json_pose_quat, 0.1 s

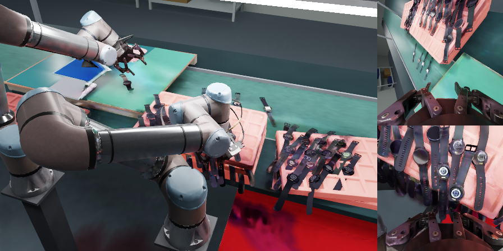R 217 -328 118, -1 0 -100, 47 -88 -1, 40. L 597 143 233, 35 -47 -81, -52 62 -59, 68. Camera -601 -525 940, 75 27 -61, 34 -94 0
{"right": {"position": [0.217, -0.328, 0.118], "rotation": [0.002, -0.970, -0.241, 0.002], "gripper": 0.040}, "left": {"position": [0.597, 0.143, 0.233], "rotation": [0.089, -0.320, 0.896, -0.295], "gripper": 0.068}}

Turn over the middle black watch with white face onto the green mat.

{"right": {"position": [0.217, -0.328, 0.116], "gripper": 0.000}, "left": {"position": [0.529, 0.056, 0.279], "rotation": [0.140, -0.273, 0.825, -0.475]}}
